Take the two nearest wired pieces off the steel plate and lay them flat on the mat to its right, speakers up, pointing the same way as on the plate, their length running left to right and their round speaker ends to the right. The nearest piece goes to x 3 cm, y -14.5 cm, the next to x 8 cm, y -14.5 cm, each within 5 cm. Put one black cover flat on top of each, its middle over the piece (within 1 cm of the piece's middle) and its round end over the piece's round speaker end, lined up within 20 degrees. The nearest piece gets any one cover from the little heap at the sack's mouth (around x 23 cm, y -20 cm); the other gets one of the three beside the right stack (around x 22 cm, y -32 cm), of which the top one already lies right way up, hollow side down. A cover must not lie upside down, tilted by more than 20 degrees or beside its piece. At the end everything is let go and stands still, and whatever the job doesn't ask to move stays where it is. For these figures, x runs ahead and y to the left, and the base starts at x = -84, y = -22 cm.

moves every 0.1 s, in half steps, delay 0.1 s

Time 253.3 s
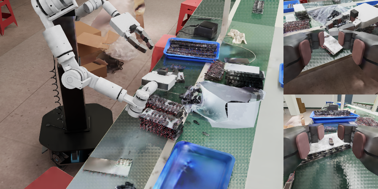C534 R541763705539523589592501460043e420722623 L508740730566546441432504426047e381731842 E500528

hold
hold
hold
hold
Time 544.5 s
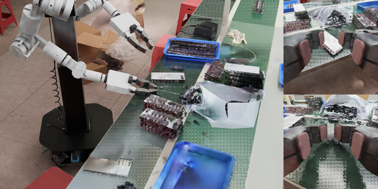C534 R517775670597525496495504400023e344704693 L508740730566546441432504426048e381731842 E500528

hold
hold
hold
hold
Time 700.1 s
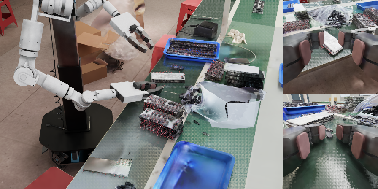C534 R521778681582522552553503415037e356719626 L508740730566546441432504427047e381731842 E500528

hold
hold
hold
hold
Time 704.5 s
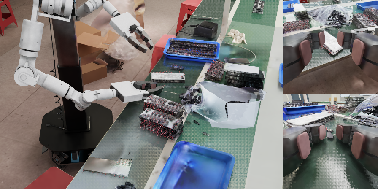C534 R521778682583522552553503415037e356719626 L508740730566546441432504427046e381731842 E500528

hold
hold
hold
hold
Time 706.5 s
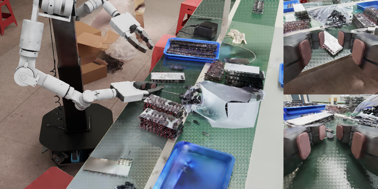C534 R521778682583522552553503415037e356719626 L508740730566546441432504427047e381731842 E500528

hold
hold
hold
hold
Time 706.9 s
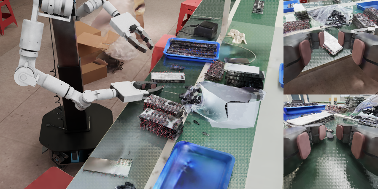C534 R521778682583522552553503415037e356719626 L508740730566546441432504427048e381731842 E500528

hold
hold
hold
hold
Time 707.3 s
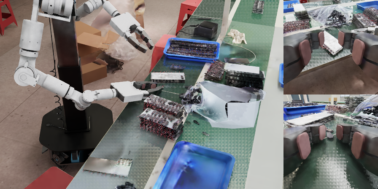C534 R521778682583522552553503415037e356719626 L508740730566546441432504427048e381731842 E500528

hold
hold
hold
hold
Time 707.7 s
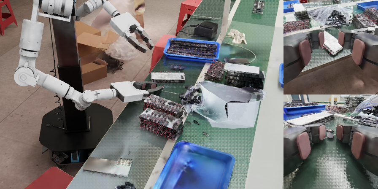C534 R521778682583522552553503415037e356719626 L508740730566546441432504427048e381731842 E500528

hold
hold
hold
hold
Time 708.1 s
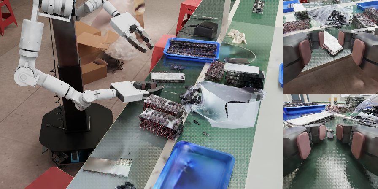C534 R521778682583522552553503415037e356719626 L508740730566546441432504427048e381731842 E500528

hold
hold
hold
hold
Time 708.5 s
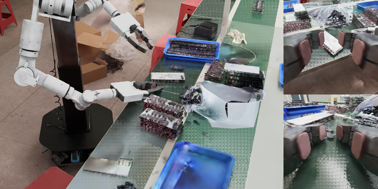C534 R521778682583522552553503415037e356719626 L508740730566546441432504427047e381731842 E500528

hold
hold
hold
hold
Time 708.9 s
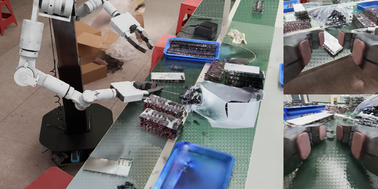C534 R521778682583522552553503415037e356719626 L508740730566546441432504427047e381731842 E500528

hold
hold
hold
hold
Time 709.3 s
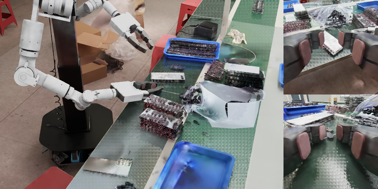C534 R521778682583522552553503415037e356719626 L508740730566546441432504427047e381731842 E500528

hold
hold
hold
hold
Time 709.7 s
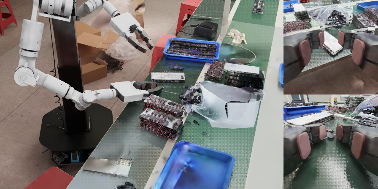C534 R521778682583522552553503415037e356719626 L508740730566546441432504427046e381731842 E500528

hold
hold
hold
hold
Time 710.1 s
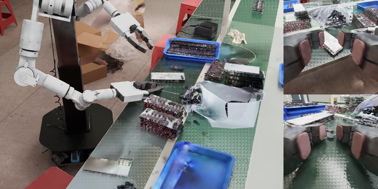C534 R521778682583522552553503415037e356719626 L508740730566546441432504427047e381731842 E500528

hold
hold
hold
hold
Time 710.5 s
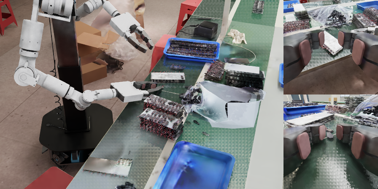C534 R521778682583522552553503415037e356719626 L508740730566546441432504427046e381731842 E500528

hold
hold
hold
hold
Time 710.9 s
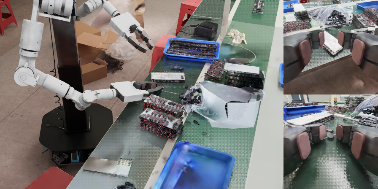C534 R521778682583522552553503415037e356719626 L508740730566546441432504427046e381731842 E500528

hold
hold
hold
hold
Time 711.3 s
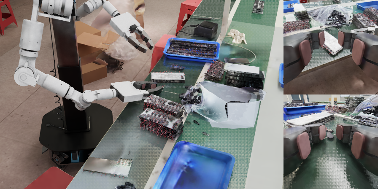C534 R521778682583522552553503415037e356719626 L508740730566546441432504427045e381731842 E500528

hold
hold
hold
hold
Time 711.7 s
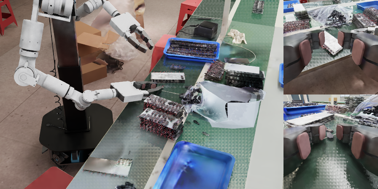C534 R521778682583522552553503415037e356719626 L508740730566546441432504427045e381731842 E500528

hold
hold
hold
hold
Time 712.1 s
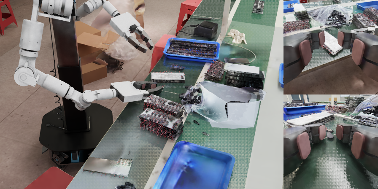C534 R521778682583522552553503415037e356719626 L508740730566546441432504427045e381731842 E500528

hold
hold
hold
hold
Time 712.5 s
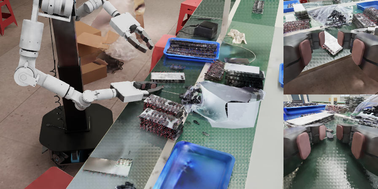C534 R521778682583522552553503415037e356719626 L508740730566546441432504427045e381731842 E500528

hold
hold
hold
hold
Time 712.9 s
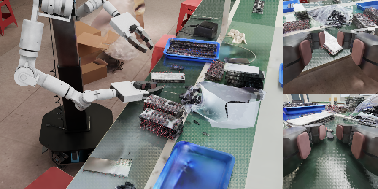C534 R521778682583522552553503415037e356719626 L508740730566546441432504427045e381731842 E500528

hold
hold
hold
hold
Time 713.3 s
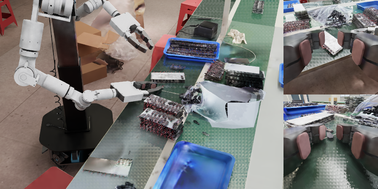C534 R521778682583522552553503415037e356719626 L508740730566546441432504427046e381731842 E500528

hold
hold
hold
hold
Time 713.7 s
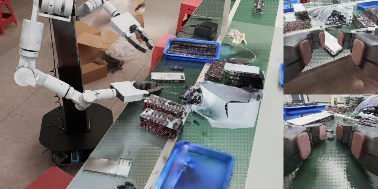C534 R521778682583522552553503415037e356719626 L508740730566546441432504427046e381731842 E500528

hold
hold
hold
hold
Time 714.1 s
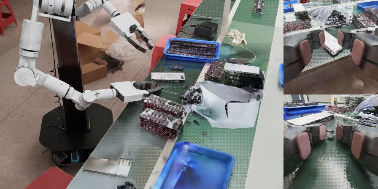C534 R521778682583522552553503415037e356719626 L508740730566546441432504427045e381731842 E500528

hold
hold
hold
hold
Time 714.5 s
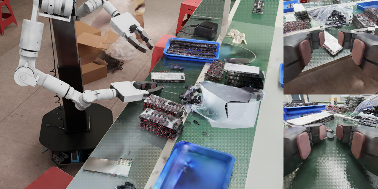C534 R521778682583522552553503415037e356719626 L508740730566546441432504427047e381731842 E500528

hold
hold
hold
R500502500500500500484
